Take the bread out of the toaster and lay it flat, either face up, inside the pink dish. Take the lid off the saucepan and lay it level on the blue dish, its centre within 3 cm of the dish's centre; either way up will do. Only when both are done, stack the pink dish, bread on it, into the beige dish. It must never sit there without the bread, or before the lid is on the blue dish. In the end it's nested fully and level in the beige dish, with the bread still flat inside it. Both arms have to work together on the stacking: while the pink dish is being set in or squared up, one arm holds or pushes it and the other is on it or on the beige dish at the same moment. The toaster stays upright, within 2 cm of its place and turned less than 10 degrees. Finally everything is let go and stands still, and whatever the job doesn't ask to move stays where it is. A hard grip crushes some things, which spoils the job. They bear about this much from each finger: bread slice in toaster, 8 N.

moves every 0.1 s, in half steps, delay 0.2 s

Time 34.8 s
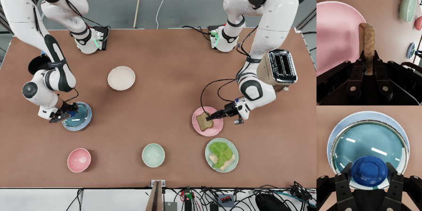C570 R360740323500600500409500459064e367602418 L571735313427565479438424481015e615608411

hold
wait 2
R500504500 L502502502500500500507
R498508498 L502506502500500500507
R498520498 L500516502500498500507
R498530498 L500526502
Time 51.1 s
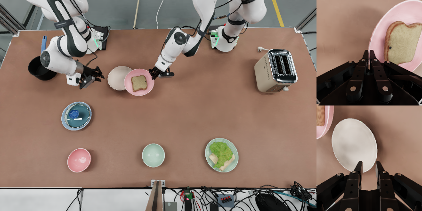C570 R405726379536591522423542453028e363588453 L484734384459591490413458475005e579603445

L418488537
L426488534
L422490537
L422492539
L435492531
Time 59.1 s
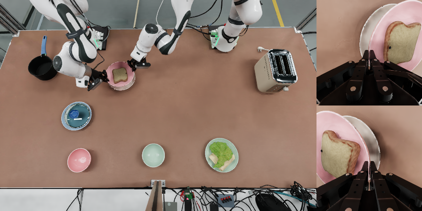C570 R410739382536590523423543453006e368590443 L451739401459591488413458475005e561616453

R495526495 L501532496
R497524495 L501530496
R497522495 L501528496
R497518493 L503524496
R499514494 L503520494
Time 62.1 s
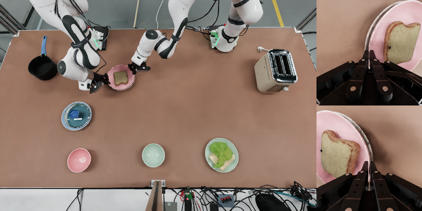C570 R409749382536591523423542453006e372593435 L451748401459590488413457475005e558622450

R505506493 L508520497
R505506493 L508520497
R505506493 L508520497
R505506493 L508520497
R505506493 L508520497
R505506493 L508520497
R505506493500500500518 L508520497502498498520
R505506493500500500518 L508520497502498498520
R505506493500500500518 L508518497502498498520
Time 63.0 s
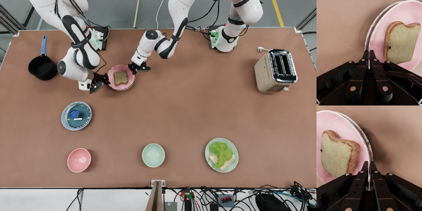C570 R409749382536591523423542453006e372593435 L451748401459590488413457475005e558622450

R507504495500500500507 L502512500502498498508
R508500497 L495500503
R510498497 L489492507
R508492497 L489484507
R507488497 L489480507
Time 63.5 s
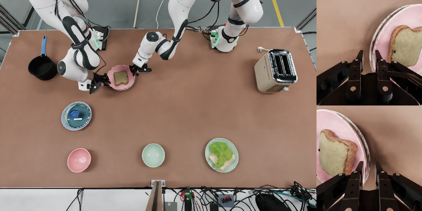C570 R408750382535591522423542453024e372593434 L453751400460591488413459474025e557622450

R503478496 L491470509
R499466496 L495462509
R495440495 L508446515
R492416497 L521434519
R492384499 L549420525
R492362503 L570410532
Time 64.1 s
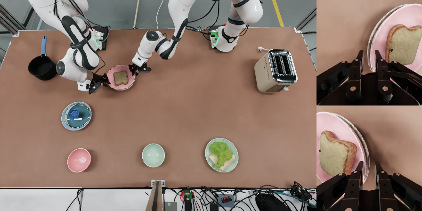C570 R407746380535591522423542451024e370592439 L452747400459590488413457475025e560618451

R491358507 L590402537
R490362511 L601396541
R490394515 L594410538
R490428517 L578428533
R491456519505502505500 L561448529
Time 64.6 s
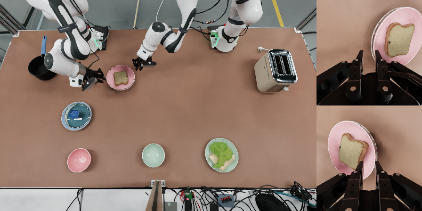C570 R407726378537590521424543451024e364588450 L463734403459590488413457474025e568609454

R489474521505502505500 L545462523
R489480519505502505500 L534470519
R489478519505502505500 L526472516
R489478519505502505500 L522472513
R491478519505502505500 L522470513
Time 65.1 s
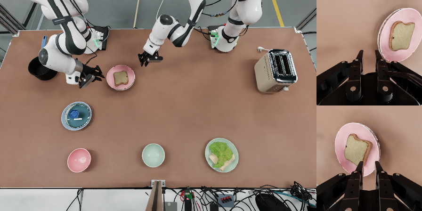C570 R407722378538590521424543451024e362587455 L471728406459591488413458473025e577601456

R492478517505502505500 L522468513
R492478517505502507500 L520470513
R492478517505504507500 L516474512
R492478515505504505500 L512478512
R494480511 L510480512
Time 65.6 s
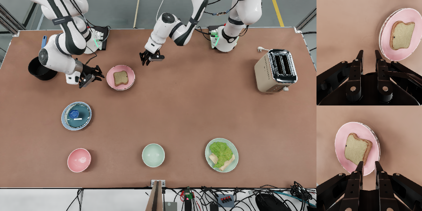C570 R406722379537590522424543451024e362587456 L473727406459591488413458474025e579600457

R497486508 L509482509
R497494506 L507482509
R497502506 L505486507
R497506504 L503492505
R499508504
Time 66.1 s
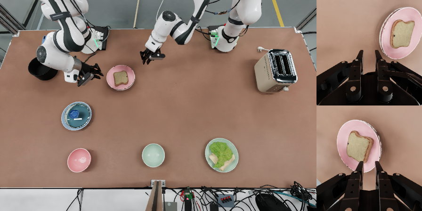C570 R405719380536590522423543453024e361587459 L474724408460591489413458475025e581598458

R500506500
L498504498
R501502496 L496504497
R501502496 L496504497
R501502496 L496502497
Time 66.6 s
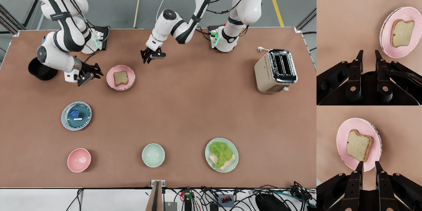C570 R405719380536591522423542453024e361587459 L474724408460591489413458474025e581598458

R501502496 L496502497
R501502496 L496502497
R501502496 L496502497
R501502496 L496502497
R501502496 L496502497
L496502497
L496502497
L496502497
L496502497
L496502497
L496502497
L496502497
L496502497
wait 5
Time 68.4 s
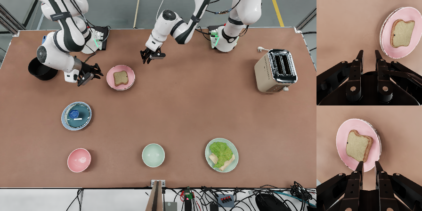C570 R405720380536591522423542453024e361587459 L474724408460591489413459474025e581598458

hold
hold
hold
hold
hold
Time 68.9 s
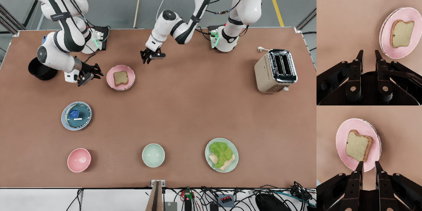C570 R405720380536591523423542453024e361587458 L474724407460591488413458474025e581598458

hold
hold
hold
hold
hold
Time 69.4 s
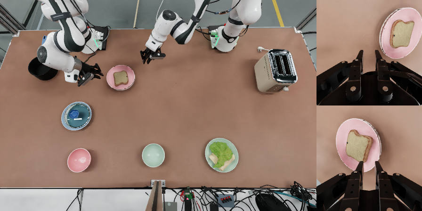C570 R405720380536591523423542453024e361587458 L474724407460591488413458474025e581598458

done
